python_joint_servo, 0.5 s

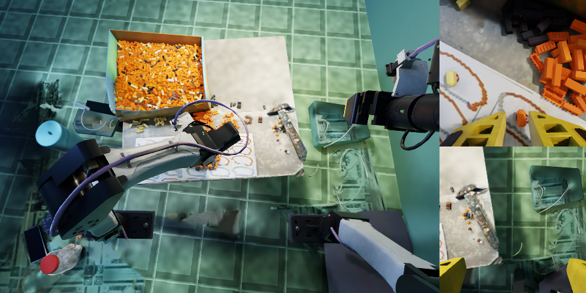R joints -4 72 84 -78 -1 1, 263 -323 268, 41 -1 -91, -7 -100 -2, 79. L joints -54 109 64 -44 -31 -88, 257 98 27, 42 30 -86, 56 -83 -1, 18. Camera 60 -4 725, 25 2 -97, 2 -100 -1
right.servo_j([-0.068, 1.259, 1.465, -1.355, -0.020, 0.015])
right.gripper.move(0.079)
left.servo_j([-0.944, 1.903, 1.114, -0.776, -0.537, -1.537])
left.gripper.move(0.018)

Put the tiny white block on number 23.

right.servo_j([0.167, 1.216, 1.182, -1.207, 0.141, 0.476])
right.gripper.move(0.056)
left.servo_j([-0.850, 1.660, 1.014, -0.849, -0.534, -1.421])
left.gripper.move(0.048)
